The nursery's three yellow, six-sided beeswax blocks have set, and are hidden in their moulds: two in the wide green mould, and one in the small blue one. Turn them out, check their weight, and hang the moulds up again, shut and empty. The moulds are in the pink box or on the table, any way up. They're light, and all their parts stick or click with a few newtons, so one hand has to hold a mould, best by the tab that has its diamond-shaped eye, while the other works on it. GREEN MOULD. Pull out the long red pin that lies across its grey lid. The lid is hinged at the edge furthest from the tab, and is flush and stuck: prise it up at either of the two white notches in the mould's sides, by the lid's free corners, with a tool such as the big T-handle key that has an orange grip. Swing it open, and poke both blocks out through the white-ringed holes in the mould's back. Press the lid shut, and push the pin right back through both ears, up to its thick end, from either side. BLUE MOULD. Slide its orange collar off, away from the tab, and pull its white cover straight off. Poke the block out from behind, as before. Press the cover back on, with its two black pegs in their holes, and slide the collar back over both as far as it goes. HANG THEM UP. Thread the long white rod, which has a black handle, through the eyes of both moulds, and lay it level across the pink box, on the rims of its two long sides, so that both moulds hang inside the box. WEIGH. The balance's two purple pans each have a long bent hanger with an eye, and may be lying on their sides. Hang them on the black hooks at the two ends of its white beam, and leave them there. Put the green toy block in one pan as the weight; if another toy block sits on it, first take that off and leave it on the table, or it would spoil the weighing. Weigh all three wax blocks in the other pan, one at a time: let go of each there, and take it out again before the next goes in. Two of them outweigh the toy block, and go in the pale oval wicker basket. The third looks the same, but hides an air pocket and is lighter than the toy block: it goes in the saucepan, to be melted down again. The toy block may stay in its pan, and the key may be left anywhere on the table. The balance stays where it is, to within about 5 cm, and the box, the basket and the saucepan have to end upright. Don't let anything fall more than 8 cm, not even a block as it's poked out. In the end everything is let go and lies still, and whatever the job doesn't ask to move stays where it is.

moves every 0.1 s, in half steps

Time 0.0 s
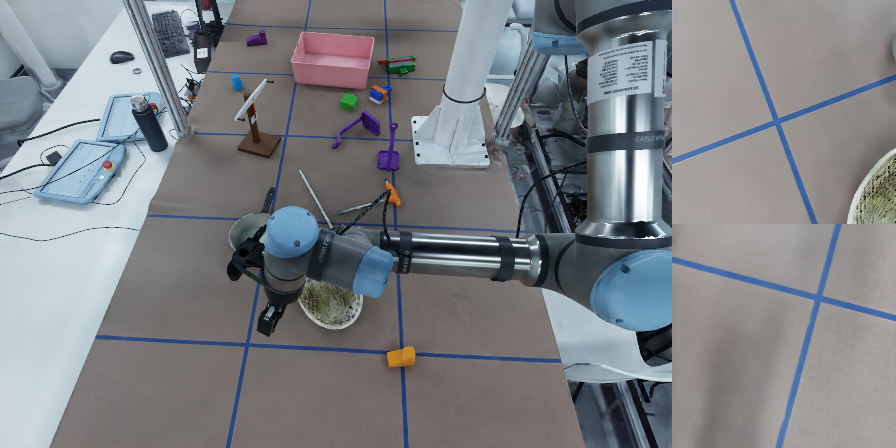C553 R504705736494600501480498598087 L476694335483599503539504592087

R501504466502498496500 L515502529500490500500
R503508432504496492500 L529504561502480498500
R505514382507492486495 L551506606502464498494
R505520342509490482495 L568508641504452496494
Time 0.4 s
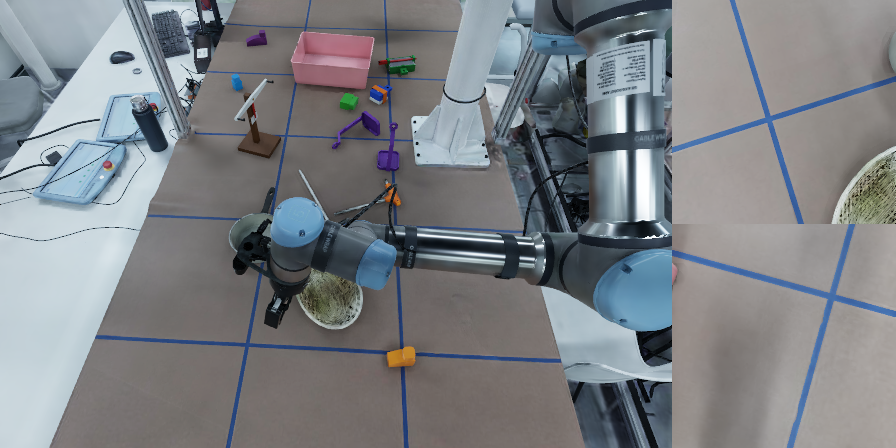C553 R505706731496600502479498598087 L478695339484599502534503594087

R508524313511488477492 L581510667504442496491
R509526297511486475490 L588510682506438496490
R511526289511486475493 L592510690506436496492
R511526285511486475494 L595510694506434496493
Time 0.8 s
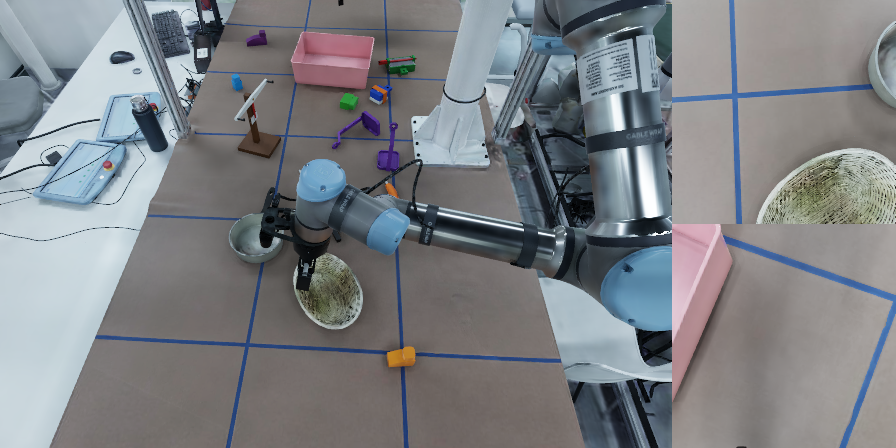C553 R506709705507600507473495596078 L489696362486599500507501600079

R511526283511486474493 L595510694506434496492
R511526283513486473495 L597510694504432496493
R513526283513484473494 L597510694504432496492
R513526283513484473494 L597510694504432496493
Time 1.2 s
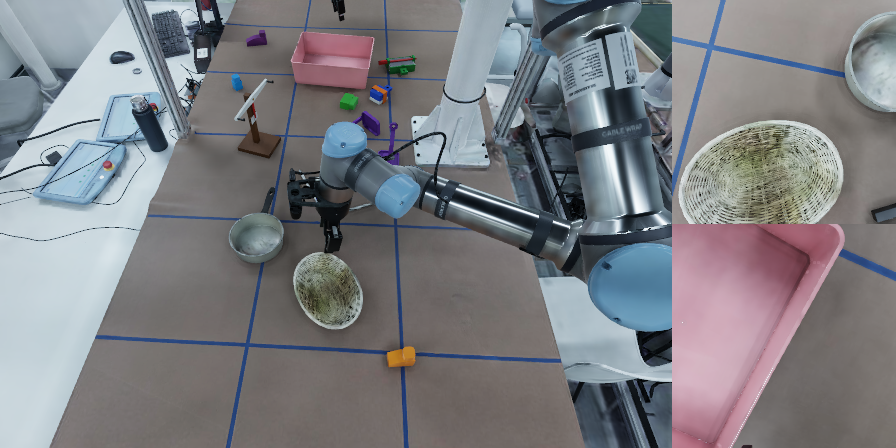C553 R506713680517598512467494594072 L500698386488599498479499598071

R513526283513484473494 L597510694506434496492
R512526281511486474494 L599510694506434496493
R512526281511486475494 L597508696506434496493
R513526283513486473494 L597508696506434496493
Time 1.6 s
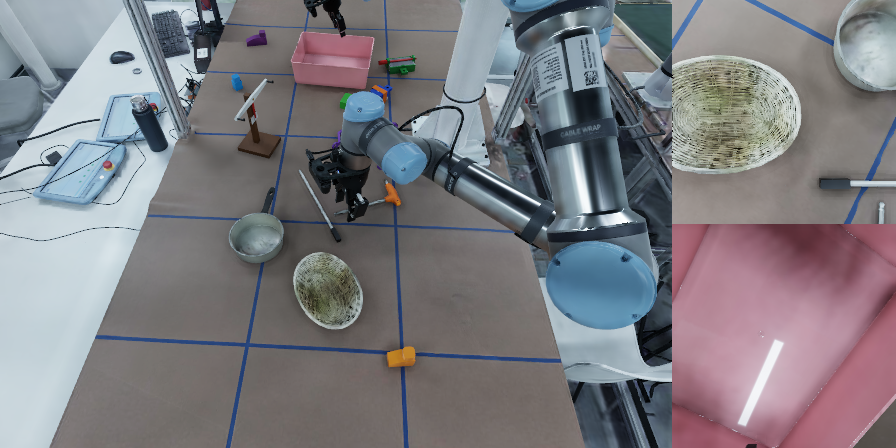C553 R508716653527595518460494592067 L512699409490599497453498588064

R513526283513486473493 L597508696506432494493
R513526283513486473494 L597510696506432494493
R513526283513486473493 L597510696506432494492
R511526283513486473494 L599510696506432496493
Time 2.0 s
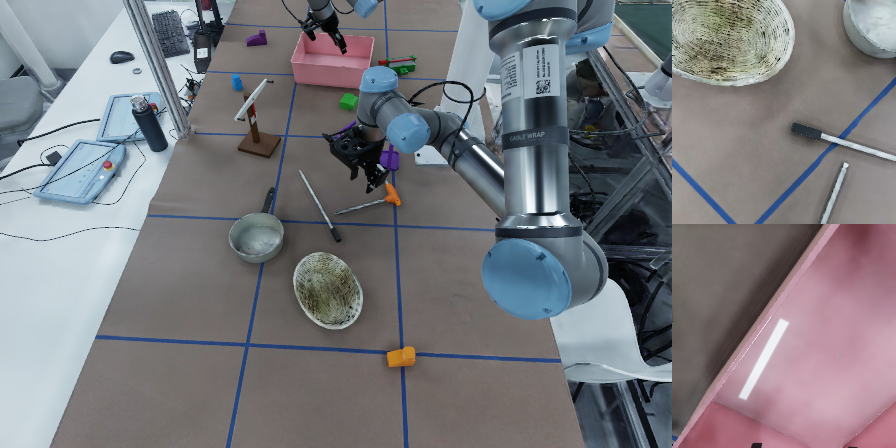C553 R509719627536590525454493589060 L523701433494600497430498571057

R511526283513486473494 L599510696506434496492
R510524281513484473494 L599508696506434496493
R512524281511484474494 L599508696506434496492
R512524281511484474494 L597508696506434496493
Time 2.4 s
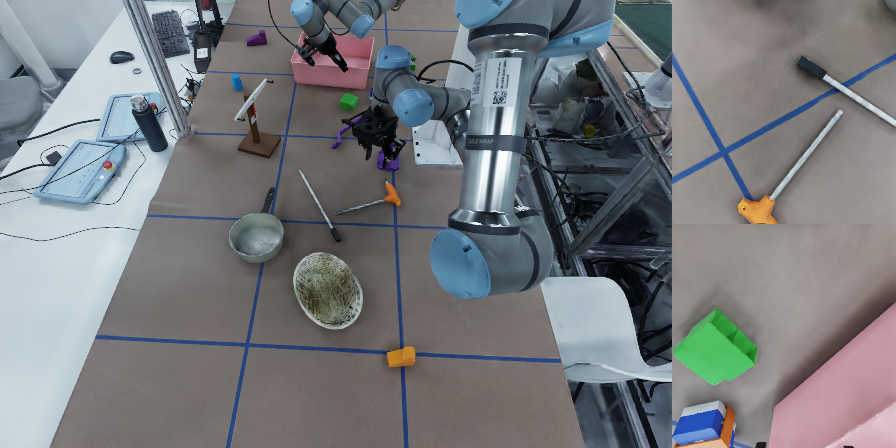C553 R510722605543585531449494586055 L533702454496600498415498552050

R512524281511486474493 L597508696504432494492
R513524283513486473494 L597510696504432494492
R511524283513486473493 L588510676504438494494
R511524283513486475493 L579508659504446496494
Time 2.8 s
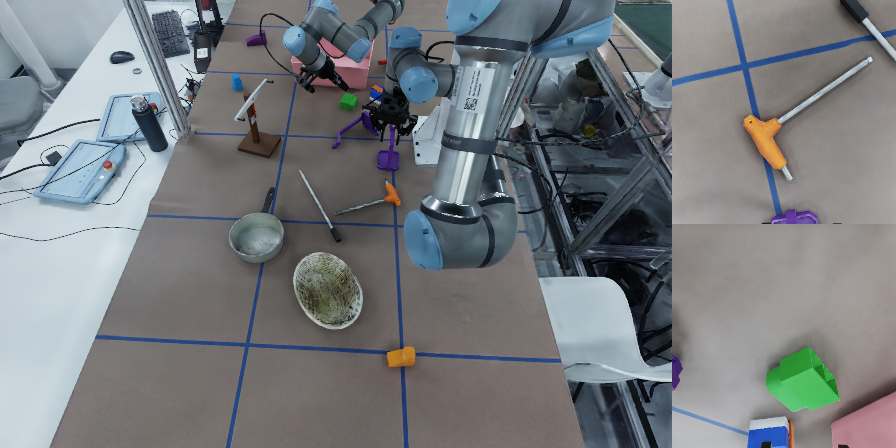C553 R511726575551577539443496582048 L546704480499600499403499523042

R513522283513486475493 L557504614502462498500
R513522283511486474493 L537502572502476498500
R511520303511486475495 L522502541500486500500
R510516323509488478495 L511500520500492500500
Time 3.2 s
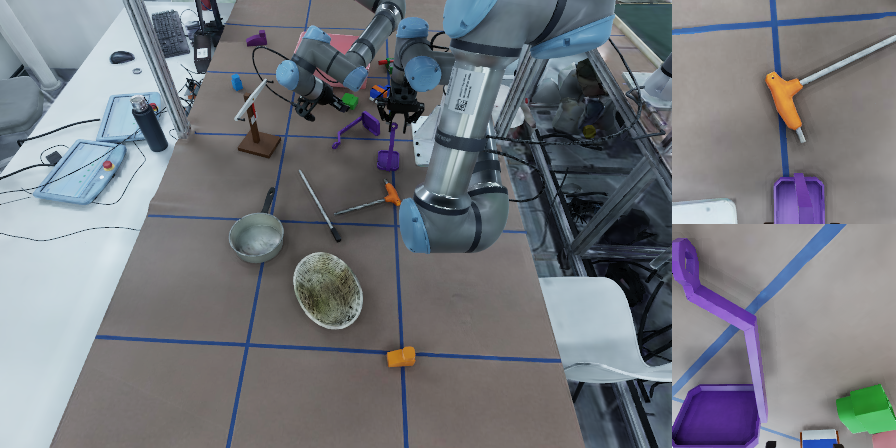C553 R512729550556569546438498579041 L551704490500600500401500511040

R509510376507490484500 L504500510
R508504420504494490500 L502500504
R506502456502496496500
R505500478
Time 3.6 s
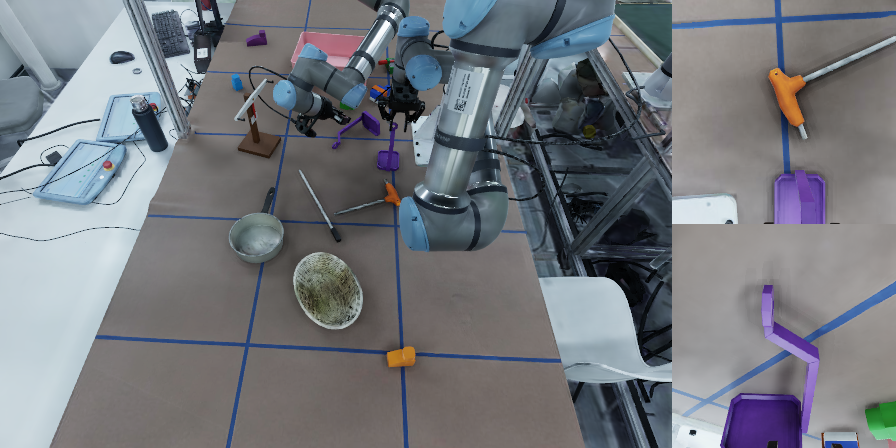C553 R512730538558565549436500577039 L552704491500600500400500509040

R502500490
R502500494
hold
hold
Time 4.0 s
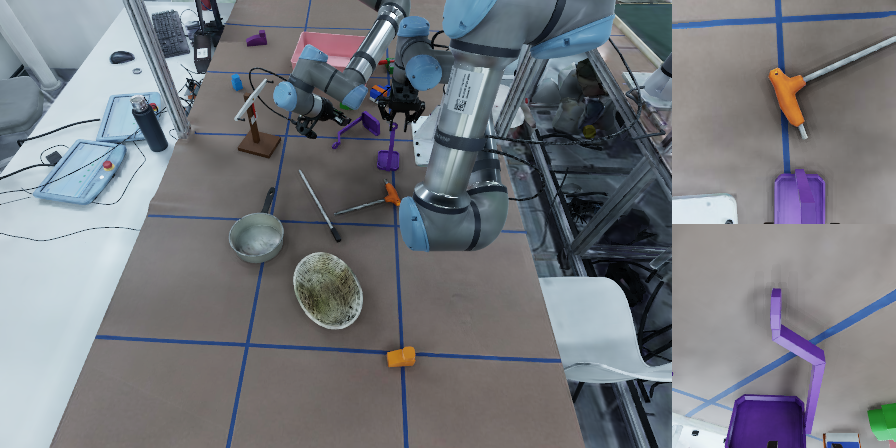C553 R513730537558565549435500576039 L552704491500600500400500509040

hold
hold
hold
hold
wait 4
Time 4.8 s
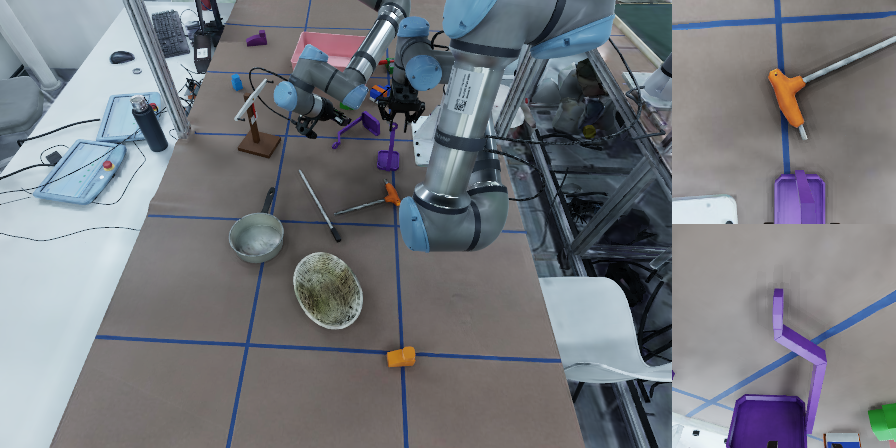C553 R513730537558565549435500576039 L552704491500600500400500509040

hold
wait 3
R494524506500500500494 L494526506500500500493
R489548513500502500494 L488550511502502500493
R493574522500502500490 L484580511500502500490
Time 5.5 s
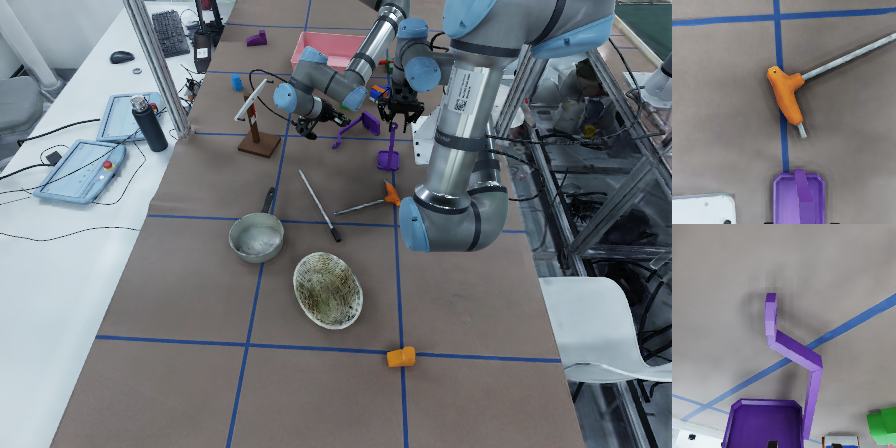C553 R512733538558565549436500576037 L551706492500600500400500509037

R499588528500502500490 L484600509500502500490
R513582531500500500495 L488602507
R527572533 L492598502
R531558533 L498584500
